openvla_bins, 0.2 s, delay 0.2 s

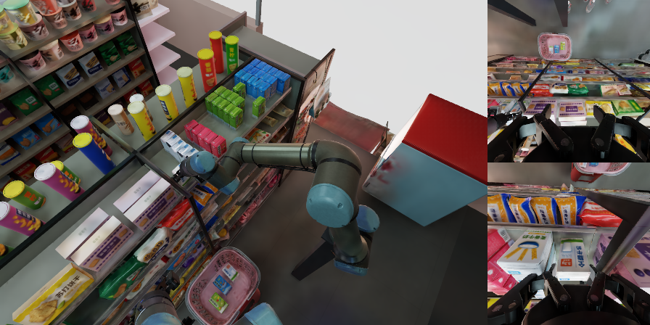R -276 36 1113, -47 13 87, -60 68 -42, 73. L -241 344 658, -38 21 90, -61 67 -42, 88. Camera 1055, 0 -53 -85

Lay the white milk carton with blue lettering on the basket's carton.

128 128 128 128 128 128 205 128 128 128 128 128 128 255
